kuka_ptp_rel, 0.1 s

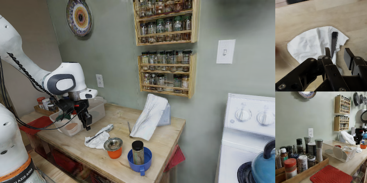R joints -5 -24 8 -170 6 147 8, 318 3 99, 0 0 -100, 22 98 0, 30. Camera -64 -598 518, 78 52 -35, 53 -85 -8

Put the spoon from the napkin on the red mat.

PTP_REL {A1 -0.09, A2 1.26, A3 -0.07, A4 -0.03, A5 -0.20, A6 1.34, A7 0.00}
GRIP(30.2)
